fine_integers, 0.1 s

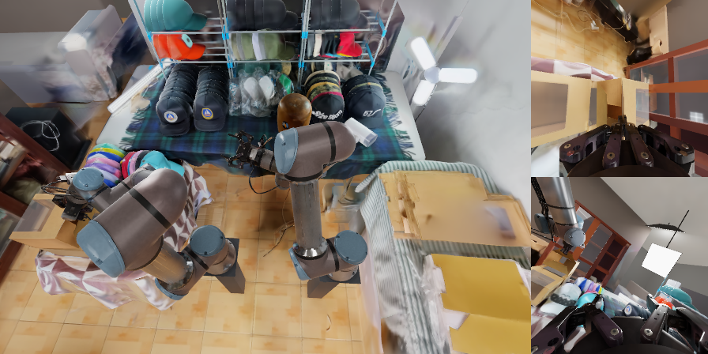R 383 232 253, 34 94 4, 80 -31 51, 88. L 96 810 185, -5 69 -72, 0 72 69, 3. Camera -280 6 1073, 53 5 -85, 5 -100 -3
38298,23188,25331,-12047,-14605,-18502,8760,9646,80953,18504,247,-28734,-11581,279

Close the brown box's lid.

38301,23194,25329,-12052,-14605,-18499,8760,9557,80530,18300,282,-28727,-11644,10
